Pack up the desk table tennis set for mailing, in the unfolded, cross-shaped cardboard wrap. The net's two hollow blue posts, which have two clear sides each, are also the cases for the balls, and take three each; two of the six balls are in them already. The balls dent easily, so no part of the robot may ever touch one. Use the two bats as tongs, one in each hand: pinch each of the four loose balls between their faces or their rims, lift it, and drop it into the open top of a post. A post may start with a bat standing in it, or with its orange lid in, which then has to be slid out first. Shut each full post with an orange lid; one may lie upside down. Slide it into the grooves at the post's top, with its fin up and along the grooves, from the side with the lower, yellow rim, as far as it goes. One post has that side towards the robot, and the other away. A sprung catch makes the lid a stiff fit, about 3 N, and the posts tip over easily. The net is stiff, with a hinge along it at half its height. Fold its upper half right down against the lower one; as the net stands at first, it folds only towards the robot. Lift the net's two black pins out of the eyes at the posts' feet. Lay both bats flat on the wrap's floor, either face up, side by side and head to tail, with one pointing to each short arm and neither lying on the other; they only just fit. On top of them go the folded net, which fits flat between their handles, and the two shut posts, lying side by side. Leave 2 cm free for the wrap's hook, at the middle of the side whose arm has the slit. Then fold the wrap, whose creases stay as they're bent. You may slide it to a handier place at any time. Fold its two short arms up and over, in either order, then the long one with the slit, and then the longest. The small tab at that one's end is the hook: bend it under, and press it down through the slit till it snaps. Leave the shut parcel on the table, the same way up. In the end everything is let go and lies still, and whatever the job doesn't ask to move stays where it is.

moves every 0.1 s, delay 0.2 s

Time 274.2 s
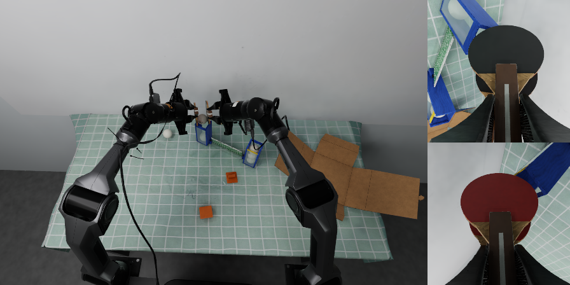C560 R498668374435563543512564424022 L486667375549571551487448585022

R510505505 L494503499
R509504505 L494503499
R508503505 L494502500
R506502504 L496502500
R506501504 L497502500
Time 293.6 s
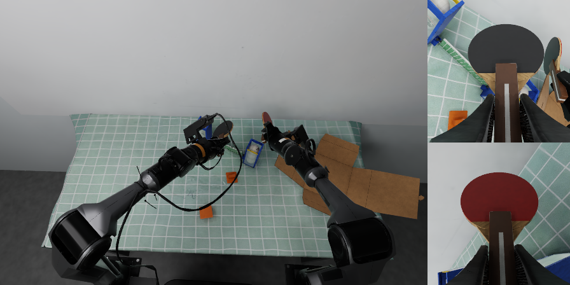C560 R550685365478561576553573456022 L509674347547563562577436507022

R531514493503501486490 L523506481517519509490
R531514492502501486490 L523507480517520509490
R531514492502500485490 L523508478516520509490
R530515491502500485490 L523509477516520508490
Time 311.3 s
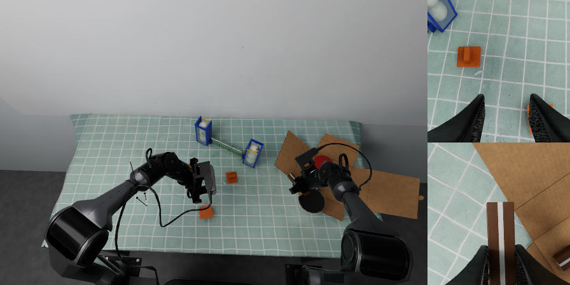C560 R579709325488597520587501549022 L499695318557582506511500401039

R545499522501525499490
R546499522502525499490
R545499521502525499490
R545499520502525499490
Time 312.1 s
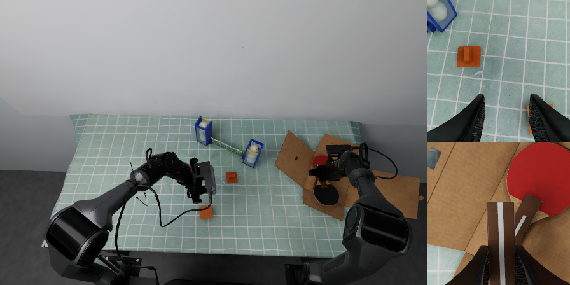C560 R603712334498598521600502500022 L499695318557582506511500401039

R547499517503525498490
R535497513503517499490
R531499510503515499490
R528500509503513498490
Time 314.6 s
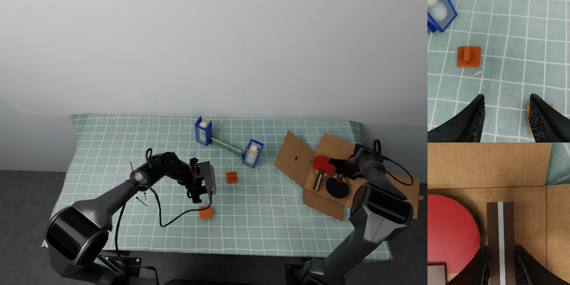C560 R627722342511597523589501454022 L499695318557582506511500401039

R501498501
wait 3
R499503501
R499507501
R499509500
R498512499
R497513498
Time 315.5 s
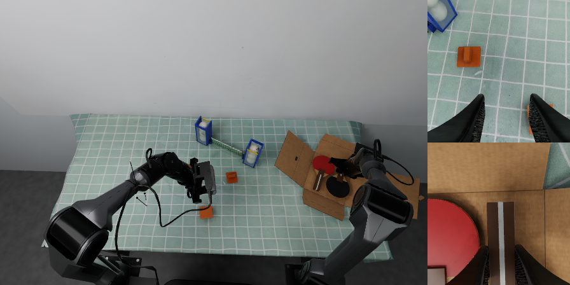C560 R628721343512596524589501454022 L499695318557582506511500401039

R497514497
R497515497
R496514497
R496512496
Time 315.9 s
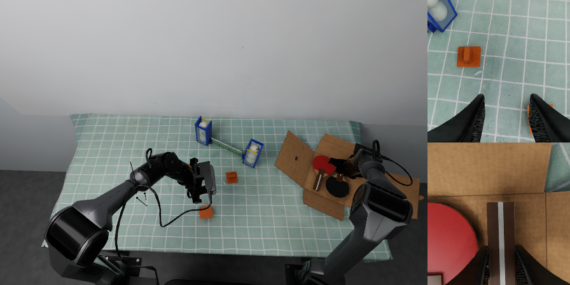C560 R629723343512596525589501454022 L499695318557582506511500401039

R496509497
R496507497
R496507497
R496507497
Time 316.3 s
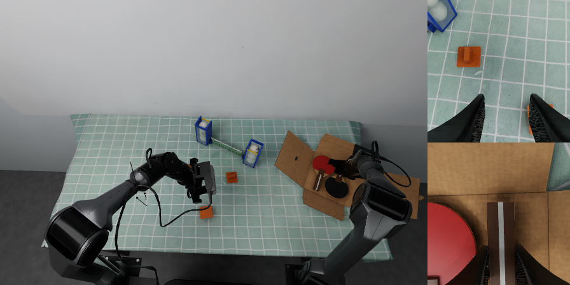C560 R629725343512596525589501454022 L499695318557582506511500401039

R496506497
R497504498
R498502500
hold
hold
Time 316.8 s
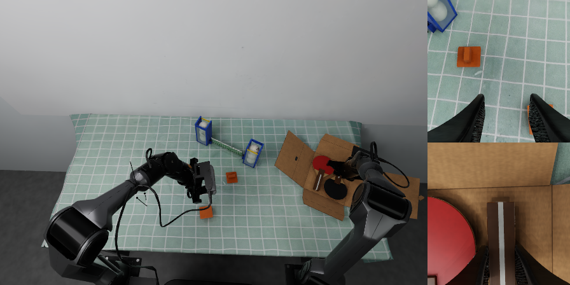C560 R628726342511597523589501454022 L499695318557582506511500401039

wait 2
R500499501500499500514
R500499501500499500508
R500499500500499500506
hold
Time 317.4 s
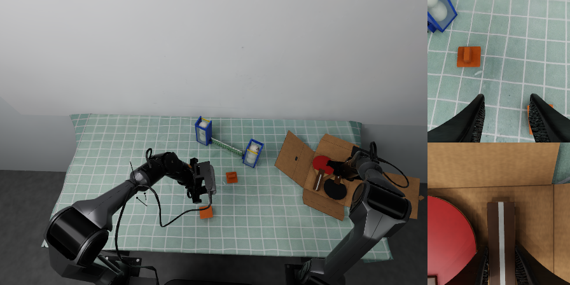C560 R628727342511597523589501454027 L499695318557582506511500401039

hold
hold
hold
R496483502500499500500
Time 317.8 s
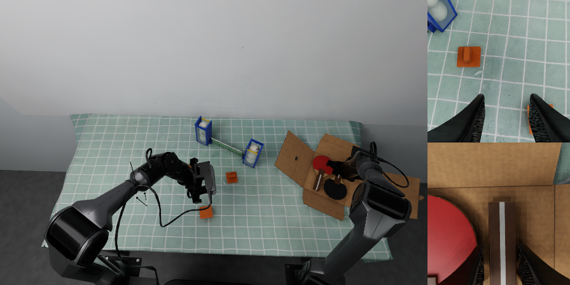C560 R628727342511597523589501455029 L499695318557582506511500401039

R492467504501497500500
R481462510501493500500
R472464515502490499500
R465471517502487499500
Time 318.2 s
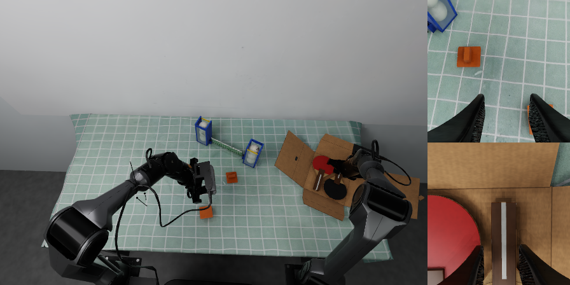C560 R627722343511597523590501456029 L499695318557582506511500401039

R473480512501490500500
R472482511502490500500
R469481512502489499500
R463479514503487499500
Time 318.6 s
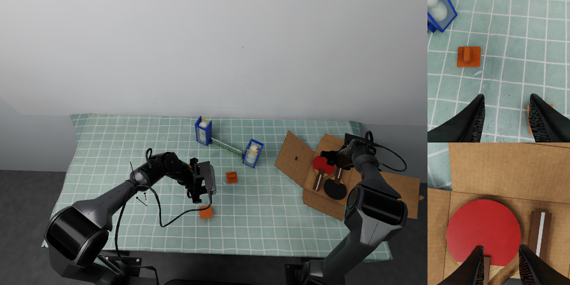C560 R617714349508596527595501468029 L499695318557582506511500401039

R470482512502490499500
R471482511502489499500
R469481511502489500500
R463479512503487500500
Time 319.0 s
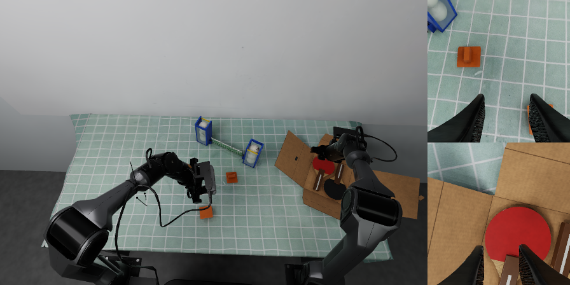C560 R607709353505595530598501480029 L499695318557582506511500401039

R470482510503490500500
R469481510503489499500
R467480510503489499500
R463477512504487499500
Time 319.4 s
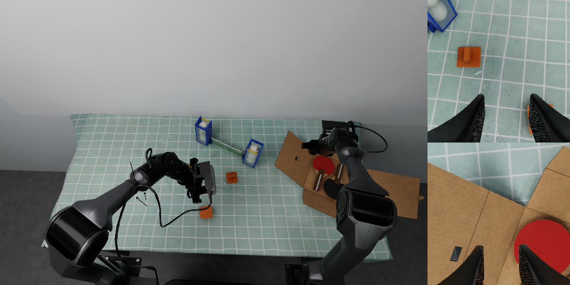C560 R597705358502595532600501492029 L499695318557582506511500401039

R471481509504490499500
R471481509504489499500
R468479510504489499500
R464476512505487499500
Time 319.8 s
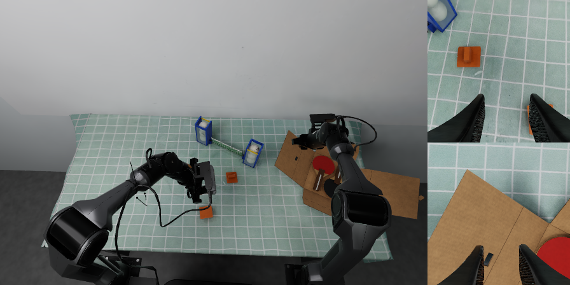C560 R587700362498593536600500505029 L499695318557582506511500401039

R470480509504490500500
R470481509504490500531
R468480510504489500531
R464478512505487499519
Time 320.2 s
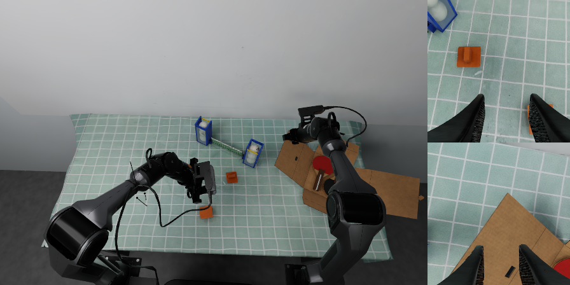C560 R577695366494592540598498518035 L499695318557582506511500401039

R471484508504490499500
R469488508503490499500
R466490508503488499500
R462487510504486498500
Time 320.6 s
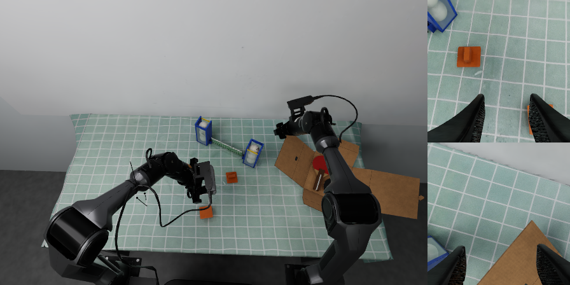C560 R567688370490589544595496530060 L499695318557582506511500401039

R470491507503489499500
R468494505503489498500
R464497505502487498500
R460497506503486497500
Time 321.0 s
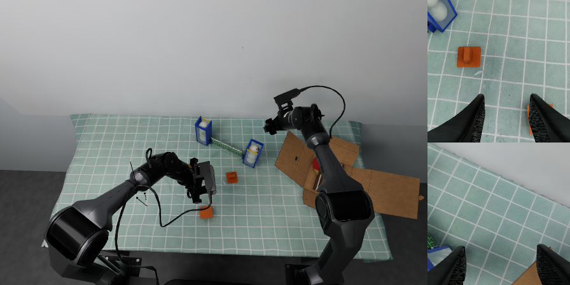C560 R556684374485587547591493542060 L499695318557582506511500401039

R456503503502484496500
R456508500502483496500
R459511498501484496500
R462516495500484495500
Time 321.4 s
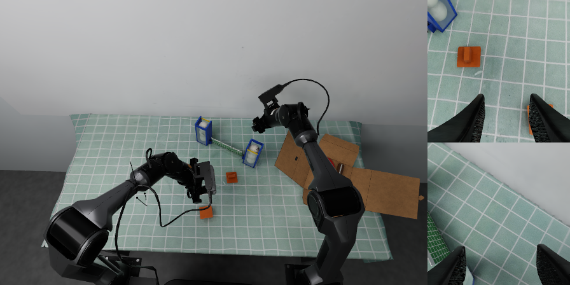C560 R544683376480586547583489555060 L499695318557582506511500401039

R462520493500485495500
R462522491500484494500
R465525489500485494500
R470525488500486494500
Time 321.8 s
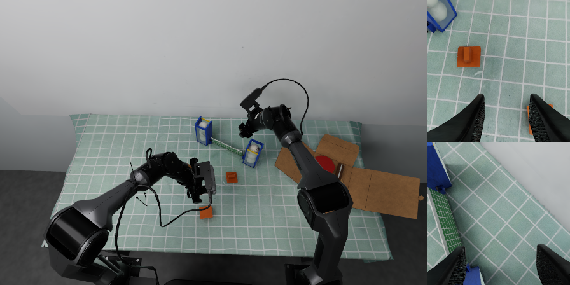C560 R531688374476587543571485569060 L499695318557582506511500401039

R476524489500488495500
R481522491499490495500
R487516494499493496500
R490514494500494496500
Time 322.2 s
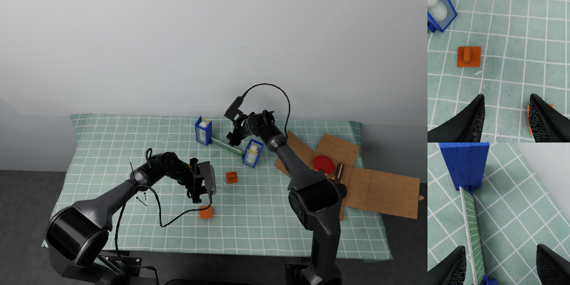C560 R520695371474589538558483580060 L499695318557582506511500401039

R492511495500495497500
R494510495500496497500
R494510495500496497500
R495511495500496497500
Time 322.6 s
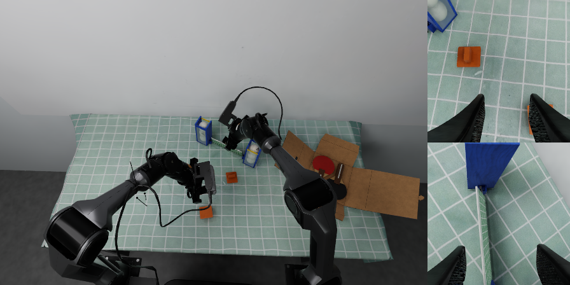C560 R517699369474590535552482583060 L499695318557582506511500401039

R495510495500496498500
R495510496500497498500
R496509496500497498500
R497507497
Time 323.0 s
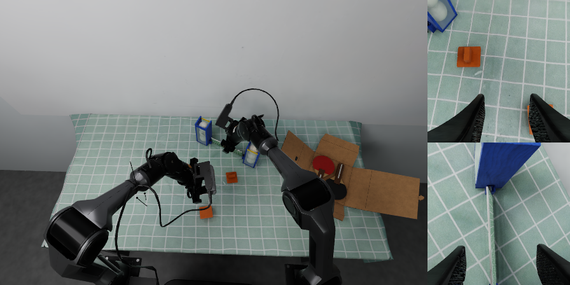C560 R515701367474590534549482585060 L499695318557582506511500401039

R499506498
R501505499
R501504500
R501504500
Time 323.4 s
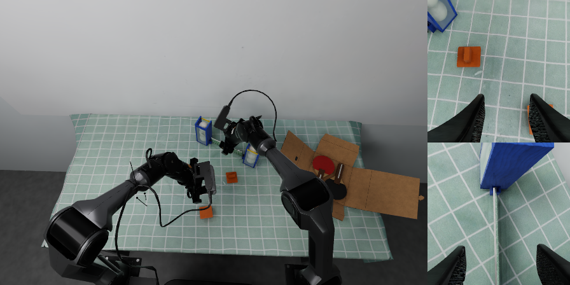C560 R514702367474591533547482586060 L499695318557582506511500401039

R501504500
R501503500
R501502500
hold
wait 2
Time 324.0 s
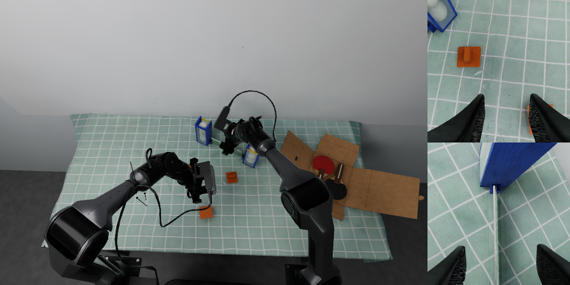C560 R514703367475591533546481587060 L499695318557582506511500401039

R497508503
R495515505
R495514505
R495512506
R496508506
R496506507
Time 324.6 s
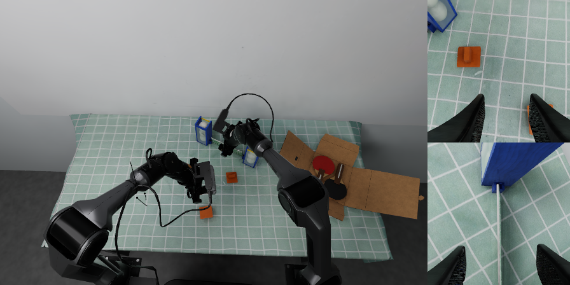C560 R513708367475591532546482587060 L499695318557582506511500401039

R496504506
R496503506
R496503506
R496503506
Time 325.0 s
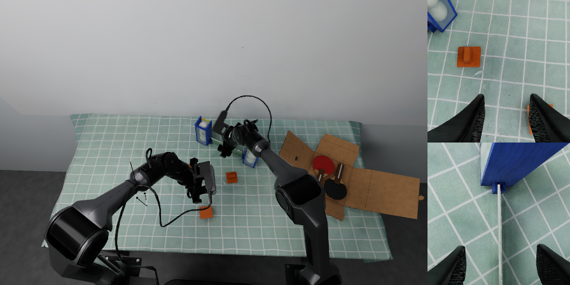C560 R513712368476591532546482587060 L499695318557582506511500401039

R496504506
R497501505
R497498504
R498496503
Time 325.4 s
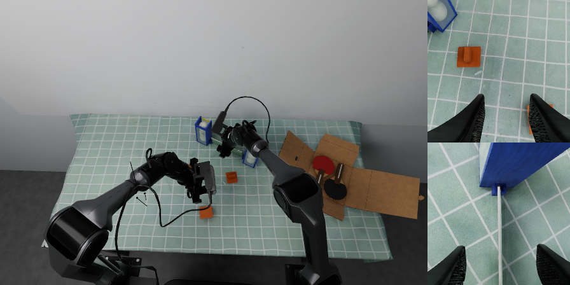C560 R512714369476591532546482587060 L499695318557582506511500401039

R498495503
R498496503
R498496503501501501460
R499496502500501501460
R499498501500501500460
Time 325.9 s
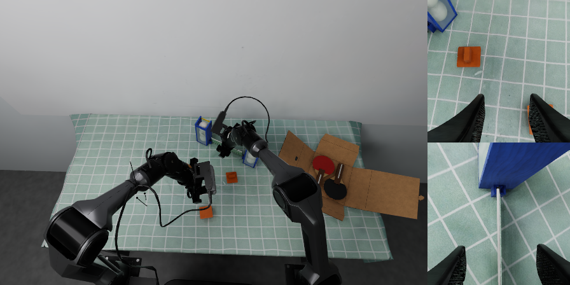C560 R512714370475591533546481587053 L499695318557582506511500401039

R500499500500500500474
R501501499499500500488
R501501499
R501502498
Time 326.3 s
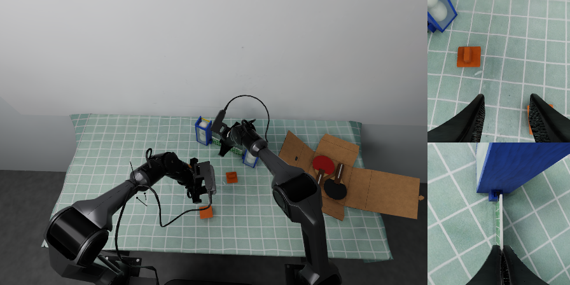C560 R511713370475591534546481587002 L499695318557582506511500401039

R500501498
R500501498
R501501499
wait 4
R499502498505500497500 L491500495
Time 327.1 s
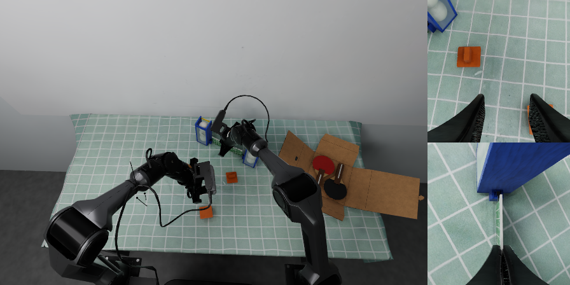C560 R511713370475591533546481587001 L499695318557582506511500401039

R499502497510500495500 L482500491
R499503497516501492500 L475501486
R499503497520501490500 L472503483
R500503497522501489500 L471504482
R500503497522500489500 L471503482
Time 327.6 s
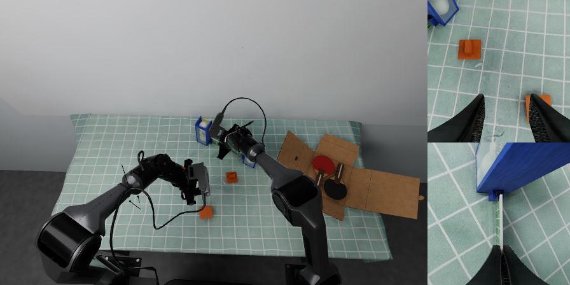C560 R510713369480588543545469584002 L494694316557582508512501401039

R500501497519500491500 L473503482
R500498498516500493500 L474503482
R500490498510500496500 L483503487
R501482498505500498500 L491503491
